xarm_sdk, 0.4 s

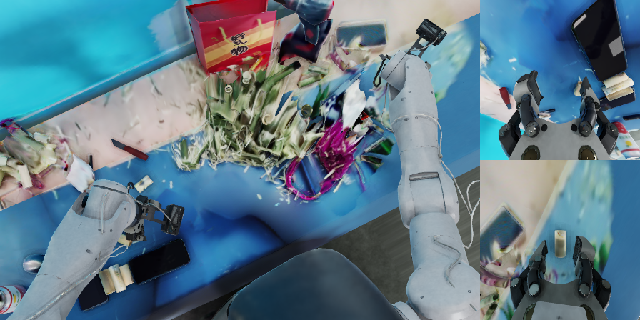R 489 -660 48, 26 -56 -79, -91 -42 0, 52. L 422 188 64, -11 -14 -98, -77 64 -1, 74. Camera 210 28 1276, 20 -10 -97, -46 -89 0
right.set_servo_cartesian([489.1, -660.2, 47.7, 179.8, -37.9, -65.1])
right.set_gripper_position(369)
left.set_servo_cartesian([422.1, 187.7, 64.1, -179.5, -10.3, -129.6])
left.set_gripper_position(524)

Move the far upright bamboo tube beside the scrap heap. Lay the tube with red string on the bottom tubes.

right.set_servo_cartesian([489.3, -660.1, 47.7, 179.8, -37.9, -65.1])
right.set_gripper_position(365)
left.set_servo_cartesian([468.9, 177.7, 62.0, -179.9, -1.1, -145.4])
left.set_gripper_position(522)
